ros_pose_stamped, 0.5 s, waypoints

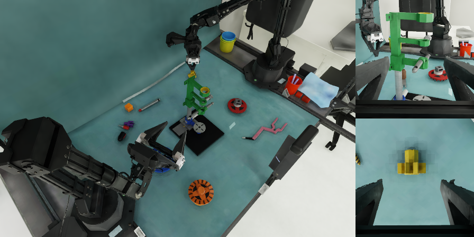R 251 -211 85, 0 -1 -100, 70 -72 0, 62. L -29 174 218, 24 -96 17, -97 -24 0, 62. Camera -332 450 824, 43 -42 -80, -69 -72 0
right_pose: {position: {x: 0.2509, y: -0.2111, z: 0.0852}, orientation: {x: 0.926, y: 0.377, z: -0.002, w: 0.003}}
right_gripper: {position: 0.0624}
left_pose: {position: {x: -0.0294, y: 0.1744, z: 0.2181}, orientation: {x: 0.507, y: -0.398, z: 0.603, w: 0.470}}
left_gripper: {position: 0.0621}

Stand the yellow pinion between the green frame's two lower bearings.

right_pose: {position: {x: 0.2506, y: -0.2105, z: 0.0322}, orientation: {x: 0.926, y: 0.377, z: 0.003, w: 0.001}}
right_gripper: {position: 0.0633}
left_pose: {position: {x: -0.0294, y: 0.1744, z: 0.2181}, orientation: {x: 0.506, y: -0.399, z: 0.604, w: 0.470}}
left_gripper: {position: 0.0629}
